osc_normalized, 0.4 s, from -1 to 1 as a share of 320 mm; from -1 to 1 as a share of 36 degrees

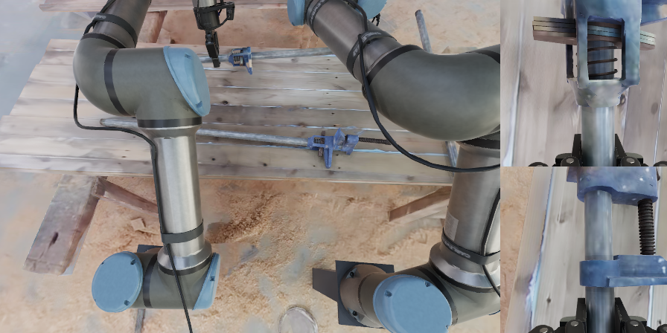R 779 -245 107, 3 -28 -96, -99 -13 1, 26. L 718 200 99, -42 -11 -90, -90 -10 43, 26. Camera 67 -1 758, 36 7 -93, 8 -100 -4

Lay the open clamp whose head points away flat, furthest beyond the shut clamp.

[-0.013, 0.050, -0.024, -0.005, -0.006, -0.054, 1.00, 0.035, 0.055, -0.034, -0.010, -0.005, -0.059, 1.00]
